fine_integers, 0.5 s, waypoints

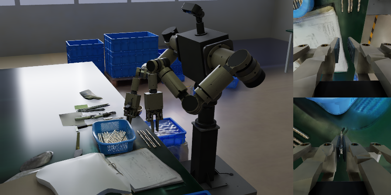R 453 -35 27, 26 17 -95, 57 -82 0, 4. L 420 305 143, 0 14 -99, -100 0 0, 15. Camera 967 1675 845, -32 -88 -34, -94 35 0
45340,-3522,2740,-28817,-8941,-4577,423,41965,30519,14290,-21528,21501,1526,1515

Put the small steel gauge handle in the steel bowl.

37404,-19937,9771,-28931,-8954,-3693,0,41960,30528,14287,-21527,21486,1506,1434
